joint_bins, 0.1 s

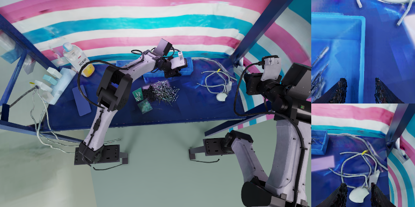R joints -21 45 54 -51 -17 -16, 244 -350 256, 77 2 -64, 3 -100 1, 28. L joints -38 143 112 -27 35 41, 405 -123 36, 0 -72 -69, -100 -1 1, 32. Camera -28 34 798, 32 -2 -95, -7 -100 0

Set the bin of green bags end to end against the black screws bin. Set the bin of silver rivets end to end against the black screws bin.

128 128 128 128 128 128 78 128 127 128 126 128 128 90
